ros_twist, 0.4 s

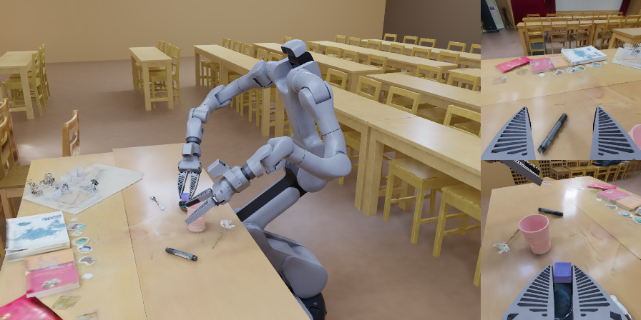R 346 65 85, 30 68 -67, 91 -40 -1, 33. L 396 377 163, 81 -17 -57, -21 -98 0, 119. Base. Camera 660 1776 872, -29 -89 -34, -95 31 0

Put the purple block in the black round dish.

right_twist: {linear: {x: -0.038, y: -0.076, z: -0.029}, angular: {x: 0.00, y: -0.01, z: 0.05}}
right_gripper: {position: 0.000}
left_twist: {linear: {x: 0.000, y: 0.000, z: 0.000}, angular: {x: 0.00, y: 0.00, z: 0.00}}
left_gripper: {position: 0.119}
cmd_vel: {linear: {x: 0.000, y: 0.000}, angular: {z: 0.000}}
